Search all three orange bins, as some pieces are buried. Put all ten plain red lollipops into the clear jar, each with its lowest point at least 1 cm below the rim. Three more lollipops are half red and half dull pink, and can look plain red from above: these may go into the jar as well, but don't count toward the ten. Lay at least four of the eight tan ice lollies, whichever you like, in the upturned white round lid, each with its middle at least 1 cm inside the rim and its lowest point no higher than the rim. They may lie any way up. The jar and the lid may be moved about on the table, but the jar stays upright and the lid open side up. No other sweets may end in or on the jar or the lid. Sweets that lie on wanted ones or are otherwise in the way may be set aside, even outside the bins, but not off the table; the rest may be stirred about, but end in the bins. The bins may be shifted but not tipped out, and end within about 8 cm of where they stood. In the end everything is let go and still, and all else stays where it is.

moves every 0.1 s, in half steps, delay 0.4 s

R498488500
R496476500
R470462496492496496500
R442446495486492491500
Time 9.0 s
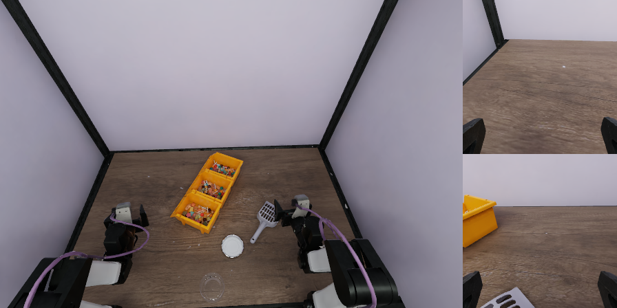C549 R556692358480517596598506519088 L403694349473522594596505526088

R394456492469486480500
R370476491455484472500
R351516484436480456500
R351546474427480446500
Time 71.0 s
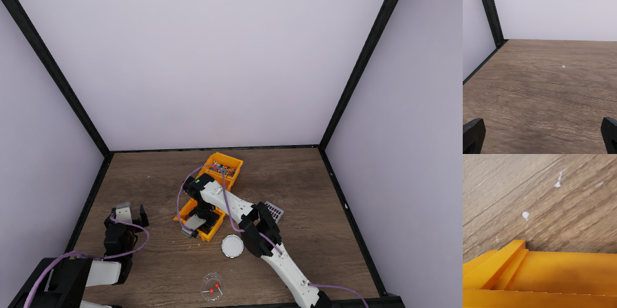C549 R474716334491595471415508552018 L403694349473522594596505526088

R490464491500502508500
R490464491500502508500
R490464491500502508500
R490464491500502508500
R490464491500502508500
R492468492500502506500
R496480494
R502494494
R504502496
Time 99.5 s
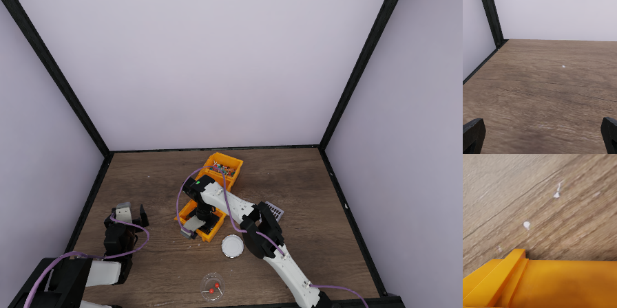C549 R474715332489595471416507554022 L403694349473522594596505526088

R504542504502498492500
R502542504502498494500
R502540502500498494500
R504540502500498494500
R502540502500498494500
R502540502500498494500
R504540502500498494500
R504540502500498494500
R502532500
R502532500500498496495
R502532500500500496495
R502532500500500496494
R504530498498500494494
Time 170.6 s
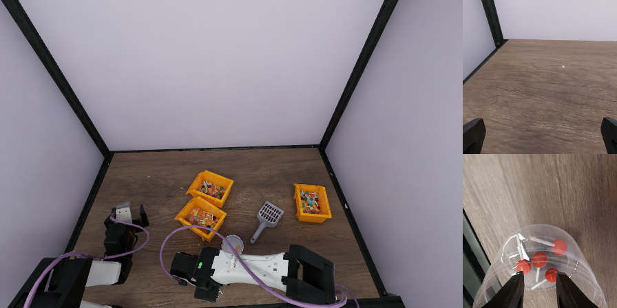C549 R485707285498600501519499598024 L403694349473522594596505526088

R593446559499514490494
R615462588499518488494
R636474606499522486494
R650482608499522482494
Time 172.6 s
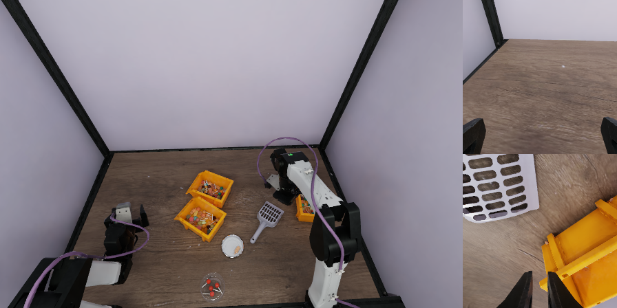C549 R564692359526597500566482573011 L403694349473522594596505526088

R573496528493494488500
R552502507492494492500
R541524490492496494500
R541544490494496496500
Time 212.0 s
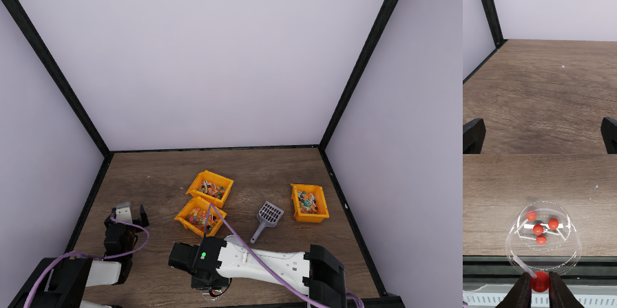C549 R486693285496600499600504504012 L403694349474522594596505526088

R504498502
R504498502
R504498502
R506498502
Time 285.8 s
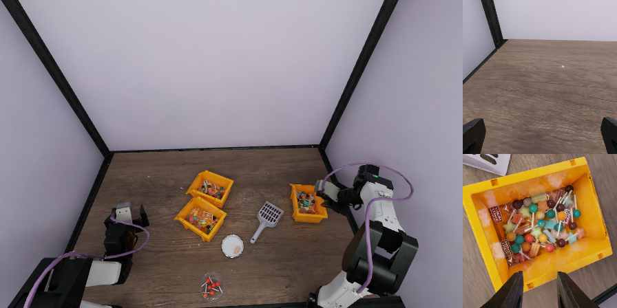C549 R591688353470589535537478590025 L403694349474522594596505526087

R494480504508500500500
R494480504508500500500
R494480502508500500500
R494486502
R496494500
R496502500
R498504500
R498504500
R498504500
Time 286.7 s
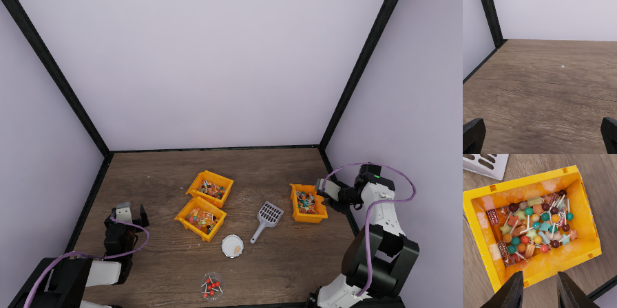C549 R591685353470587538537474589025 L403694349474522594596505526087

R498504500
R498504500
R498504500
R498504500
R498504500494508504500
R498504502490516503500
R496504502481536509495
R498506504471556510495
R498508504463574512494
R502508504457588510494
R506506504455598510495
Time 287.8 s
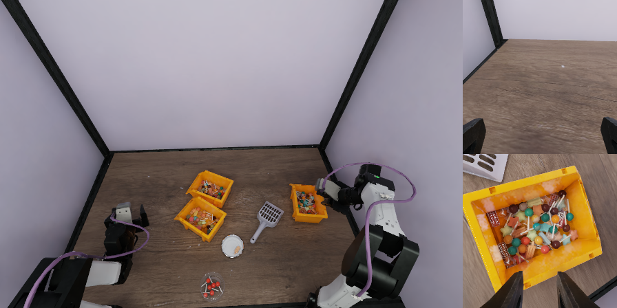C549 R591686353470587538542476588024 L403694349474522594596505526087

R510504507456604508494
R512508505456608506495
R512512503456610504500
R512514501458612500500
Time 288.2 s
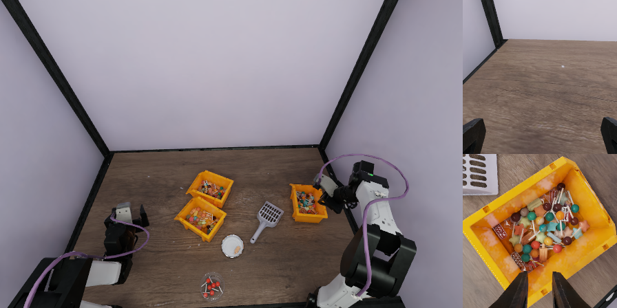C549 R588686354475591533570493572016 L403694349474522594596505526087

R514510501460614498500
R514510501464614494500
R516508501466616492500
R516508501471616488500
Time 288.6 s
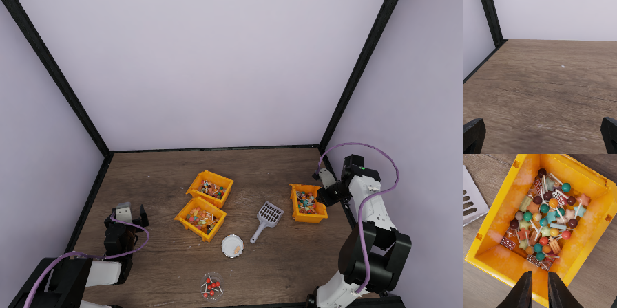C549 R587687355484595525594507533011 L403694349474522594596505526087

R516508501473616484500
R516508499475616481500
R516506499477616479500
R518506497481616475500
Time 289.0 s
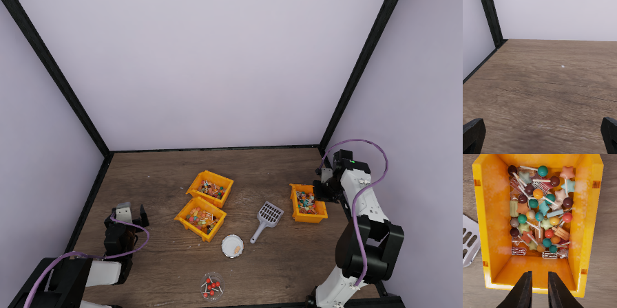C549 R585688356492598517599510489011 L403694349474522594596505526087

R518504497485616473500
R518504495488616469500
R518502497490616467500
R520502497492606468500
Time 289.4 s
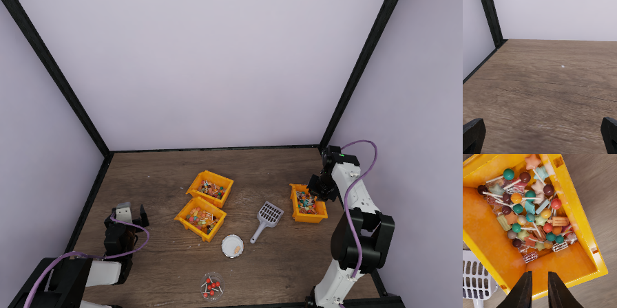C549 R584689357503600507578502437011 L403694349474522594596505526087

R520502495494596468500
R523508489494572470500
R523514489493554474500
R523532491493532478500
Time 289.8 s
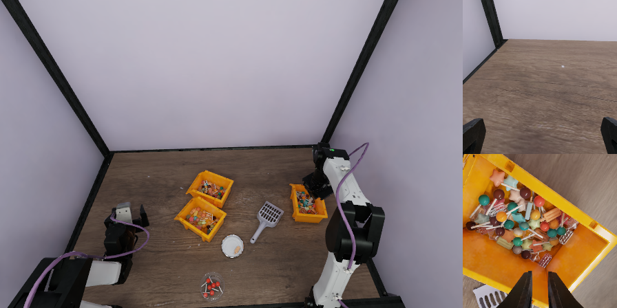C549 R583690359512599499537495407011 L403694349474522594596505526087

R523552491493520480500
R523576491491510481500
R520592495491506483500
R520590503495502484500
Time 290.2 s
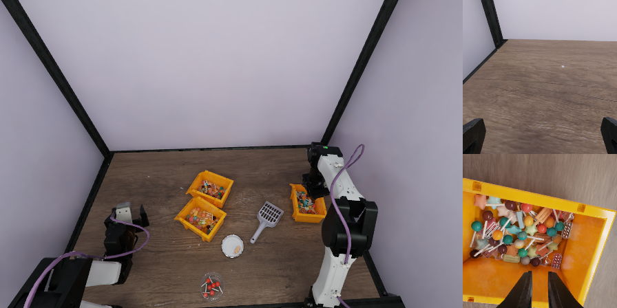C549 R583691359516599495508493401011 L403694349474522594596505526087

R520588507497502484500
R520570507499500484500
R520554507499500484500
R520532507499500484500
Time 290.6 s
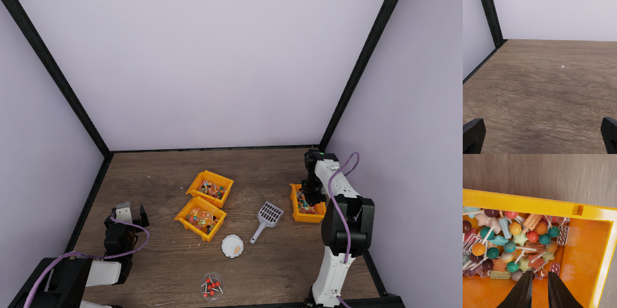C549 R583702356516598490504489401011 L403694349474522594596505526087

R520520505497500484500
R518514499495500484500
R518514495493500484500
R519514491491500483500
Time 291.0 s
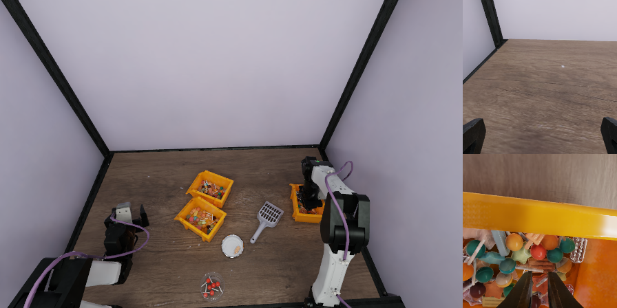C549 R583710357517598492504492400011 L403694349474522594596505526087

R519514491491500483500
R519514489491500483500
R519514489491500483500
R517514489491500485500
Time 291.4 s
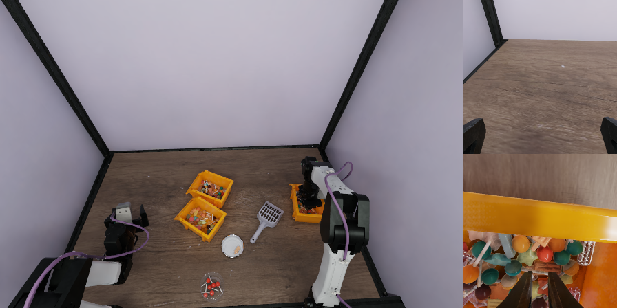C549 R583710358517598493504493400011 L403694349474522594596505526087

R519512489491500485500
R519512489491500485500
R517512489491500485500
R517512489491500485500
R519512489491500485500
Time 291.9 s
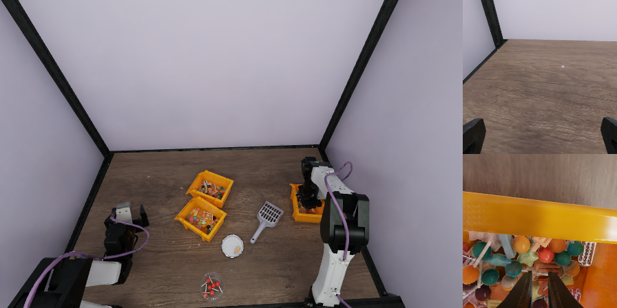C549 R583711358517598493504493400011 L403694349474522594596505526087

R517512489491500485500
R517512489491500485500
R519512489491500485500
R517512489489500485500
R517512489491500485500
R517512489491500485500
R519512491491500485500
R519512491491500485500
R517512489491500485500
R517512489491500485500
R517512489491500485500
R521504489493512482500
R525498489495522478500
R523504491497520478500
R520508493497514482500
R518512493495508484500
R516512493495504486500
R516512493495502488500
R514510493495502488500
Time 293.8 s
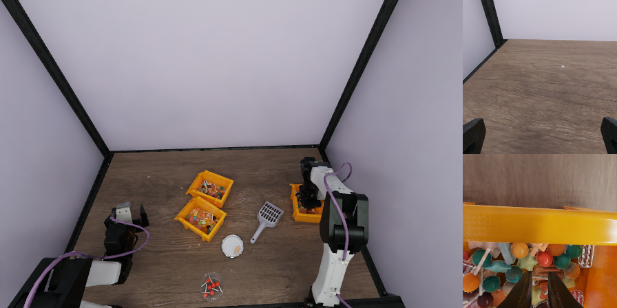C549 R584711358521598493496494400011 L403694349474522594596505526087

R514508493495500488500
R514506493495500488500
R514506493493500488500
R514504493493500488500
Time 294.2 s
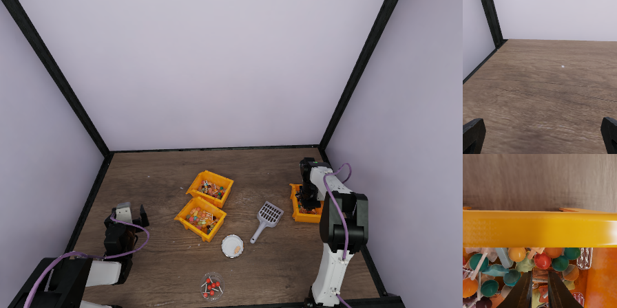C549 R584711358521597492494494400011 L403694349474522594596505526087

R514504495495500488500
R514504497495500488500
R516504497495500488500
R516504495495500488500
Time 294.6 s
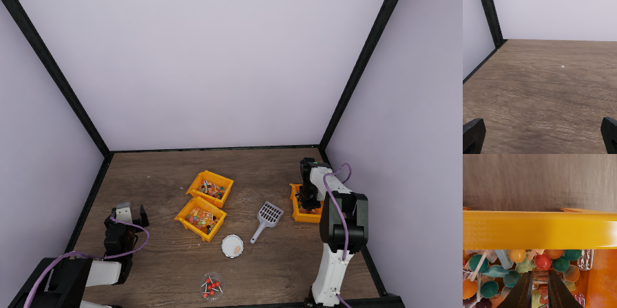C549 R584711358521597493494494400011 L403694349474522594596505526087

R516504497495500488500
R516504497495500488500
R514504497495500488500
R514504497495500488500
R516504497495500488500
R516504497495500488500
R516504497495500488500
R516504497495500488500
R516504497495500488500
R512504497497500490500
R508500498498500492500
R506496500
R504496500
R502496500
R502502500
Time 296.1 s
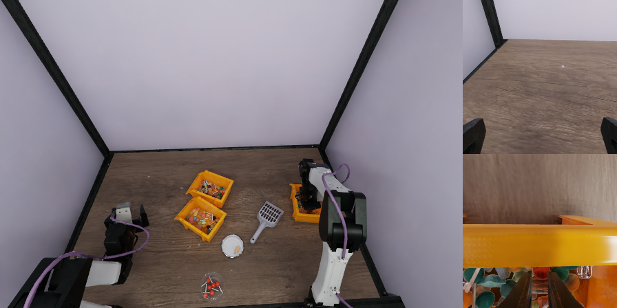C549 R586713357525596491494492401011 L403695349474522594596505526087

R502510500
R502516500
R500520498
R500522496
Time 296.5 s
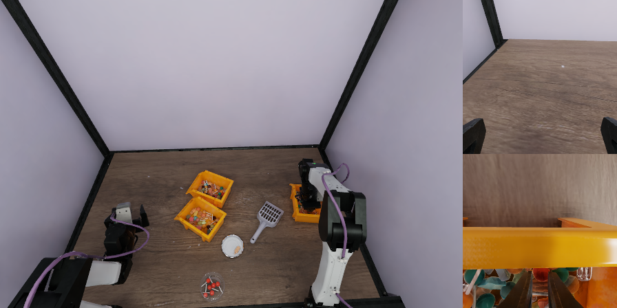C549 R586713357526596491494492401011 L403695349474522594596505526087

R500522496498500502500
R500520492
R498520492
R498520492
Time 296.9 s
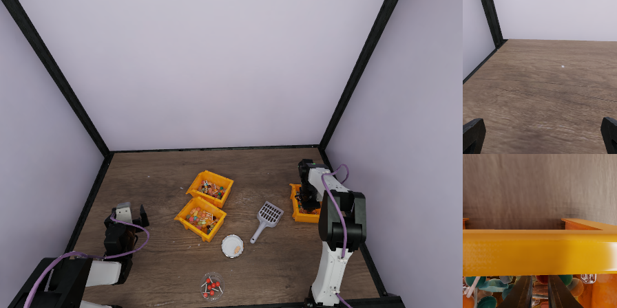C549 R586713358527596491494493400011 L403695349474522594596505526087

R498520492
R498520492
R498520492
R498520492
R498520492
R498520492
R498520492496500502516
R496520492496500502516
R497520490494500502512
R497518486492500502500
R499518486494500502500
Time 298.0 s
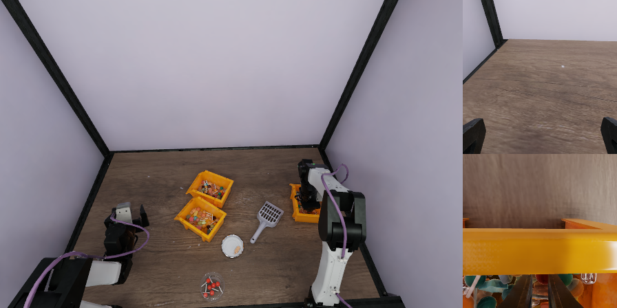C549 R586714358527596492494493400016 L403695349474522594596505526087

R499516488494502502500
R499522486492502504500
R497528484490502505500
R497528484490502505500
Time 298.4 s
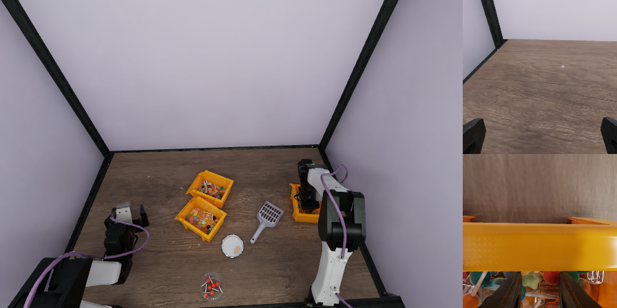C549 R586714359527596493494494400027 L403695349474522594596505526087

R497528486492502506500
R497528486492502506500
R497528486492502506500
R495528484490502505500
R495528482490502505500
R495528482490500505500
R495528484490502505500
R497502484492500504500
R499474486494500502500
R499476488494500502500
R499476488
R500478494496500502495
R500478498500500502495
R500478502502500502494
R500480504502500502494
R500480504502500502494
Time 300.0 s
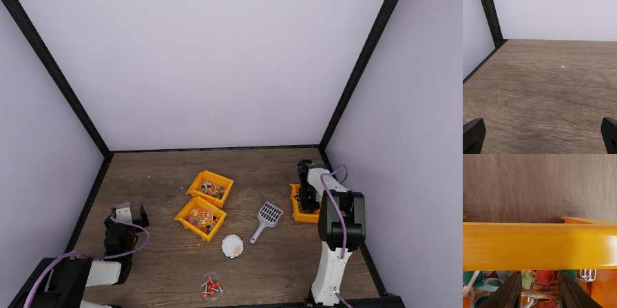C549 R586714357527596490494491401026 L403695349474522594596505526087

R500480504502500502495
R500480504
R500480504
R500480504
